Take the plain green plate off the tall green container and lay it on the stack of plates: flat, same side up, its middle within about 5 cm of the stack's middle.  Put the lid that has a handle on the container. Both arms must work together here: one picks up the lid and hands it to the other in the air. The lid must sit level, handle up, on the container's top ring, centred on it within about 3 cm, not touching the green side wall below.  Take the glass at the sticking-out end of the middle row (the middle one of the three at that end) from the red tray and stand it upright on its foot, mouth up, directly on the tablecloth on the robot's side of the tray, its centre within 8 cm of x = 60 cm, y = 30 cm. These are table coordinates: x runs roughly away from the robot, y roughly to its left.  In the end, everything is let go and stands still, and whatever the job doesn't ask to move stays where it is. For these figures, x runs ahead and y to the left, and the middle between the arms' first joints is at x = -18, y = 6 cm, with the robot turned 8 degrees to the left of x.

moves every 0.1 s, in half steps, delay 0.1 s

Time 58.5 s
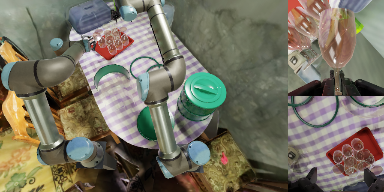C563 R466684478494594534402500483087 L413719484563501578448426543011

L549486500559498574490
L551486500561498575490
L553486500561498575490
L561490502559498576490
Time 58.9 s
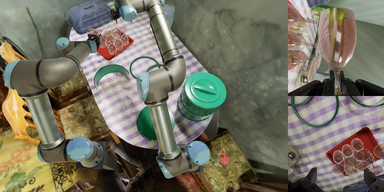C563 R466684478494594534402500483087 L422718484561501579490401509011

L571494501559498576490
L585498501557498576490
L593500501557498576490
L599502500557498576490
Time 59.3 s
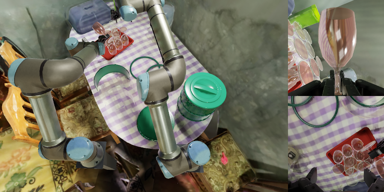C563 R466684478494594534402500483087 L435718484560501580537411474011

L599502500559498576490
L601504500557498576490
L601504502557498576490
L593502501551498571490
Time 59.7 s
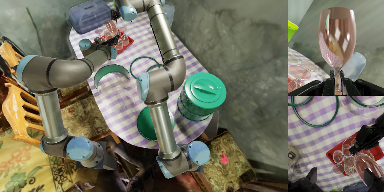C563 R466684478494594534402500483087 L453719484558501581572452449011

L583502501546498564490
L559504499532498544490
L538500500522500528490
L514502500508500511490
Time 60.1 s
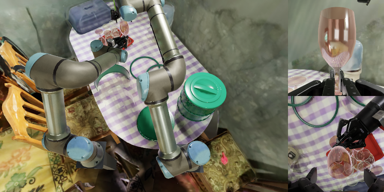C563 R466684478494594534402500483087 L467719484557500582582495443011

L506502501505500507490
hold
hold
hold
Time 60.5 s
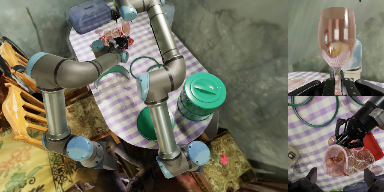C563 R466684478494594534402500483087 L468720484557500582582500443011

hold
R501508504
R503518509
R507540517
R510554524
R509562520
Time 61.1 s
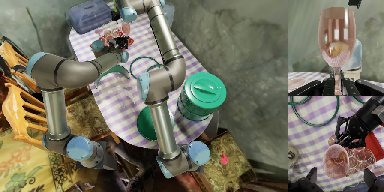C563 R466688480494594534402500483087 L469720484557500582582500443011

R504560511
R502558500
R502546498
R502536498
